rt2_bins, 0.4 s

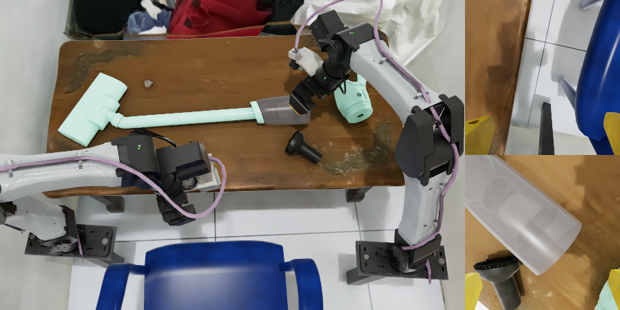R 372 -169 120, 5 23 -97, 75 -65 -12, 94. L 91 123 140, 6 -17 -98, -94 -35 0, 85. Camera -167 -9 1015, 38 3 -92, 6 -100 0

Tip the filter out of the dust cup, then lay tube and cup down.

0 124 166 128 143 114 160 0 128 128 128 128 128 128 25
